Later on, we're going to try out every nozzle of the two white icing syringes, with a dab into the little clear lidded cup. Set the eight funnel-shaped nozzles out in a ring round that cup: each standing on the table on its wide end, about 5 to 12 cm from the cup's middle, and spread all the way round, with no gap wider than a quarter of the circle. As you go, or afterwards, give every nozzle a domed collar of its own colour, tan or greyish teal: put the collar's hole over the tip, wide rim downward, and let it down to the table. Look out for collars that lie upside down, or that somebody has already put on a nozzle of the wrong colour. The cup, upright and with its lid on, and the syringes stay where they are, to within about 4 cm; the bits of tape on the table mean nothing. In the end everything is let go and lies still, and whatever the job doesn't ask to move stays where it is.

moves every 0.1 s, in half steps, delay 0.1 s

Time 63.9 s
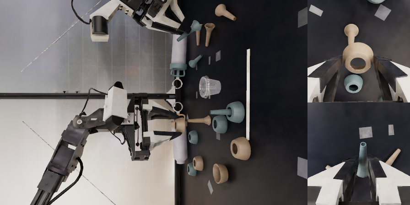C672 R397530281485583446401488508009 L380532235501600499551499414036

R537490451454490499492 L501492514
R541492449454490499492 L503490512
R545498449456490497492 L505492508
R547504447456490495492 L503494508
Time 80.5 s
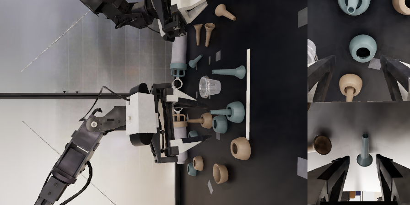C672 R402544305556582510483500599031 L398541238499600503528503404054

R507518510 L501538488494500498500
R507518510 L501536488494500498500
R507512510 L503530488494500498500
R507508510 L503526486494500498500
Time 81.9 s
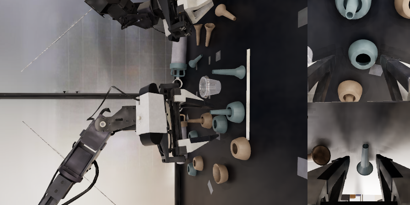C672 R402547305556582510483500599031 L398545238499600502528502404054

R505502508 L503514490
R505502508 L501512492
R507502508 L501512492
R504502506 L501512492
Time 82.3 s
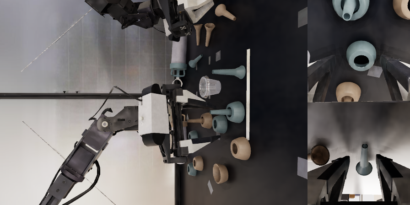C672 R403547306556582510482500598031 L398546238499600502528502404054

L501512492
L501512492
L500510494
L502510494
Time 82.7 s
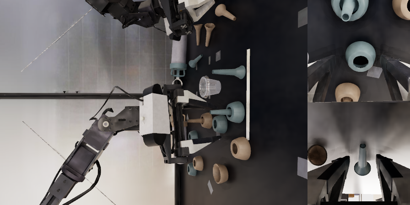C672 R403547306556582510482500598031 L398546238499600501528501404054

L500508494
L502508494
L500508494
L502506494
L502508494
R500500500500500500469 L502510494
R500502500500500500469 L501514492
R500500500500500500482 L500512494
R500500500500500500492 L502508496
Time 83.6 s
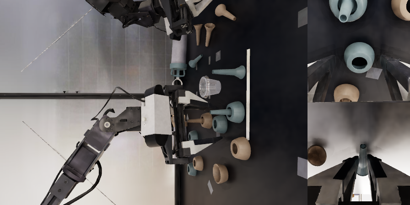C672 R403547306556582511482500598010 L398547237499600501528501404054

R500500500500500500492 L500508494
R500500500500500500492 L502508494
L500506496
L502506496
L500506496
L502506496
L500506496
L500506496
L500506496
L502506496
L502506496
L500506496
L500506496
L500506496
L502504496
L502504496
L500504498
hold
L500504498
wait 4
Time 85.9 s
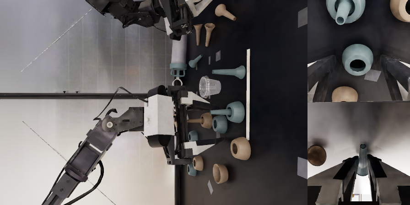C672 R403547306556582511482500598010 L398548237500600500528500404054

hold
L500500500500500500473
L500500498500500500473
L500500498500500500484
L500500500500500500491
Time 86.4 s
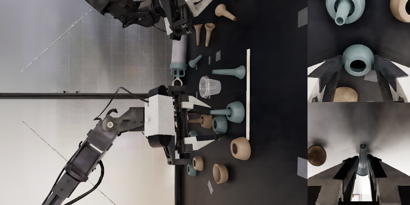C672 R403547306556582511482500598010 L398548237500600500528500404037

L500500500500500500491
L500500500500500500491
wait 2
R498474496498500502492 L498476506
R493448490498498504492 L499452512
R488446497491496515492 L508430526502504500490
R482460501486494525492 L517414539504508502490
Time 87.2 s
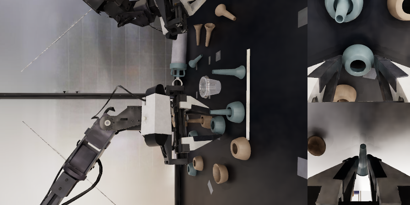C672 R403543307556583511482500598010 L399546237500600498528498404037

R484474507486492527492 L519414543506510502490
R489484511486490527492 L529420548506514502490
R487490511484490529492 L535422552506518502490
R489494509486490527492 L535434548506516502490
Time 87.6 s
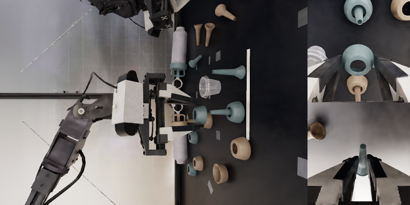C672 R400539308542590505477505597009 L402535243500600498522498403037

R488494507486490527492 L542450553504518500490
R486496507484488529492 L544464563502520500490
R486496505484488525492 L540472560502518500490
R486496507484488525492 L540498558504518500490
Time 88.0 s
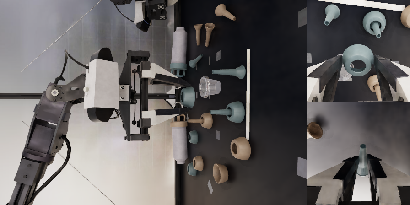C672 R398538310527596499471509595009 L409528252500600499512499401037

R484494507482486529492 L538522558504518500490
R488494503484486525492 L531528548504514502490
R486494503482484527492 L520510531504508500490
R482496503480482531492 L507494520
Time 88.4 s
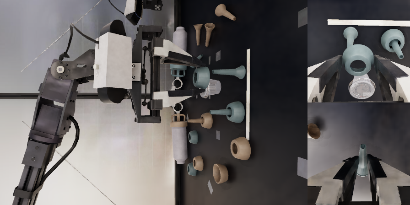C672 R396538312513599491463513592009 L415532259500600498504498400037

R478494501478478535492 L501488512
R478492497476476538492 L501486510
R478492493478476535492 L501488508
R475492490478474535492 L501488508
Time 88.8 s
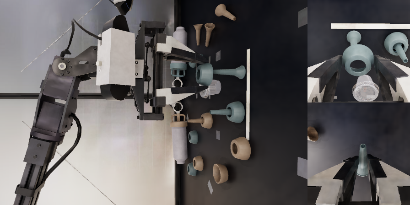C672 R392536313493597477448516584009 L415533260500600499503499400037

R475492484478474535492 L501488508
R475490480478474535492 L501488508
R474490472478472535492 L501486508
R474490466478472533492 L501488508
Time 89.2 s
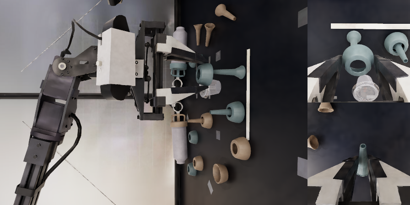C672 R388535311479591465435513575009 L415533260500600499503499400037

R471488454478470531492 L500488506
R470488446480468529492 L500492504
R470490436478470528492 L500494502
R467490430476470526492 L500494502
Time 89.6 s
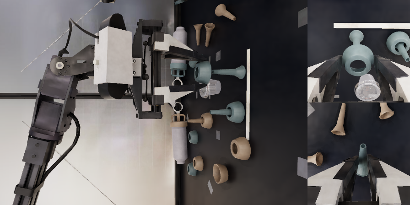C672 R383533302470580448419508558009 L415532261500600500502500400037

R471490422475470522492 L500494502
R470488416477470520492 L500496500
R475486427483476515492
R473482424483476511492
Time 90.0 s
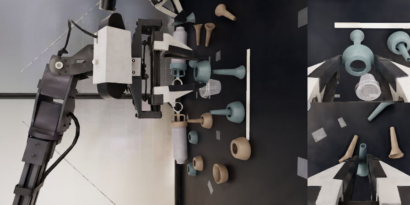C672 R380533292471571435411504545009 L415532261500600500502500400037

R472484416481476509492 L500496500
R474484415481476509492 L500496500
R476484411480474507492
R478482409480474507492
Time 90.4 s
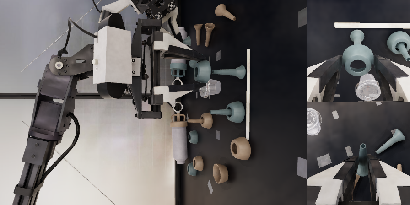C672 R376531278479562425404502529009 L415532261500600500502500400037

R476482409478474505492 L500496500
R478484407478474503492
R478486411480476503492
R481486417482478503492
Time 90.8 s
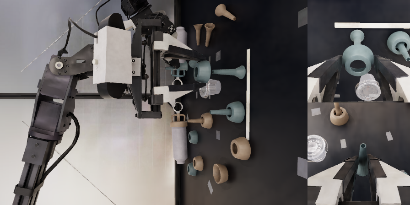C672 R373530266488555417401502515009 L415532261500600500502500400037

R486486439484482503492
R487498453486488503492
R488508463490492501492
R488510467490492501492
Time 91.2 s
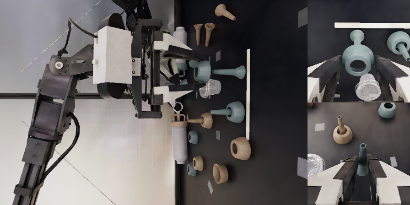C672 R372531257496550413400501505009 L415532261500600500502500400037

R488506471490494503492
R490502475492494503492
R492500476492496503492
R491498479492496503492
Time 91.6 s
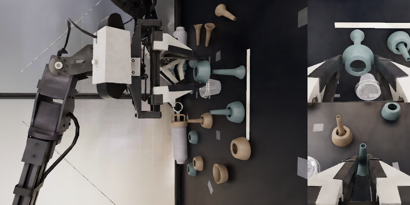C672 R371535254500548412400501501009 L415532261500600500502500400037

R491498479492496501492
R491498479492496501492
R491494481494498502492
R491488485494498502492
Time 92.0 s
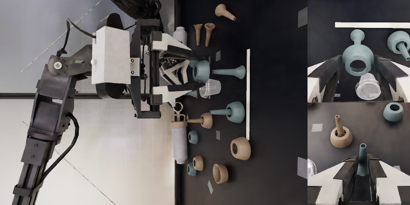C672 R371537252502546411400501499009 L415531261500600500502500400037

R493486488
R493486488
R493486490
R495486490
R493486490
R495486490
R495486490
R493486490
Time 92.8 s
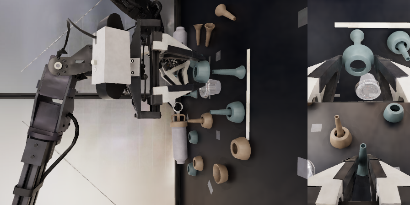C672 R371537251502546411400501498009 L415532261500600500502500400037

R493490492
R496492494
R496496496
R496496496
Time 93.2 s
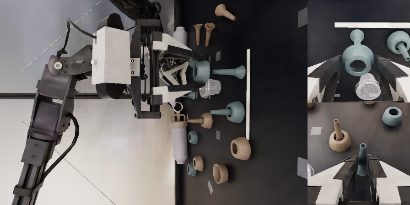C672 R370536251502545411400500498009 L415532261500600500502500400037

R498496496
R498494496
R498494496
R498496496
R500496498
R498496498
R498496498
R498496498
R498496498
R498496498
R498496498
R498496498
R498502498 L500514500
R500508498 L500526502
R500512498 L500534500
R500512500 L500534498
R500514500 L500528496
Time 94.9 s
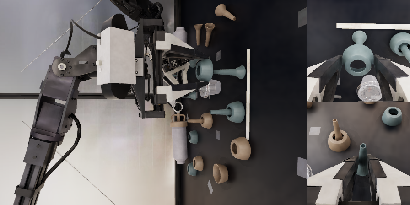C672 R370537250502544410400500498010 L415533262500600502502502400037

R500516498 L500526496
R500518498 L502522496
R500518500 L500522496
R500516500 L500522496
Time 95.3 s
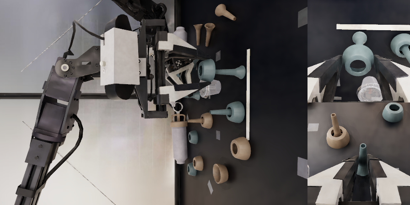C672 R370540250502544410400500498010 L415534262500600503502503400037

R502518500 L500520496
R500510500 L500520496
R500504500 L500520496
L500520496
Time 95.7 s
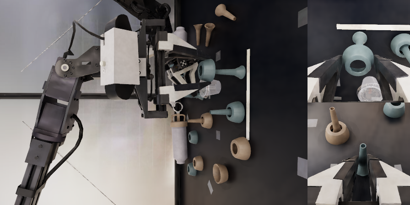C672 R370542250502544410400500498010 L415534262500600503502503400037

L500522496
L500516496
L500514498
L500514496
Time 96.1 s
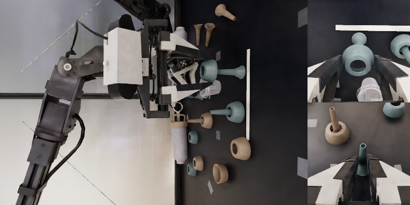C672 R370542250502544410400500498010 L415535261500600502502502400037

L500514498
L500514496
L500514496
L500514496
L500514498
L500514498
L500510498
L498508498
L498508498
